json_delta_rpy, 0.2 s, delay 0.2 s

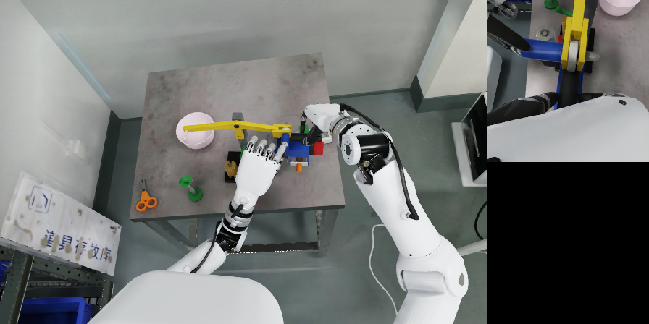R 555 -118 188, -6 63 -77, 99 10 0, 20, tips -39 129 188, -45 168 207, -50 121 152, -70 125 143, -91 130 136. L 515 -82 214, 79 -60 -12, 3 -16 99, 16, tips 22 102 201, 22 154 212, 33 118 159, 55 122 155, 77 127 151. Camera 123 -129 908, 44 18 -88, 9 -98 -15

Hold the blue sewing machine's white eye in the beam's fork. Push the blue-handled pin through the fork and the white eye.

{"right": {"position": {"x": 0.1, "y": 2.5, "z": -6.8}, "rotation": {"roll": 1.2, "pitch": 0.2, "yaw": -0.1}, "grip": 0.00}, "left": {"position": {"x": 0.0, "y": 1.7, "z": -6.6}, "grip": 0.00}}
